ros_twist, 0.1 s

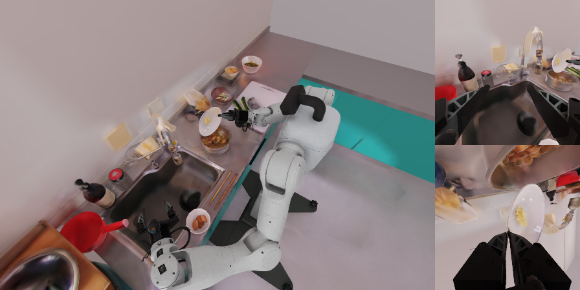R 436 -113 188, 86 50 3, -49 83 24, 3. L 356 501 264, 82 -49 -29, -51 -86 1, 82. Camera 24 552 993, 31 -48 -82, -84 -54 -1

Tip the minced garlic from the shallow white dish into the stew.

right_twist: {linear: {x: -0.022, y: 0.016, z: 0.009}, angular: {x: -0.11, y: -0.34, z: 0.17}}
right_gripper: {position: 0.000}
left_twist: {linear: {x: 0.000, y: 0.000, z: 0.000}, angular: {x: 0.00, y: 0.00, z: 0.00}}
left_gripper: {position: 0.082}
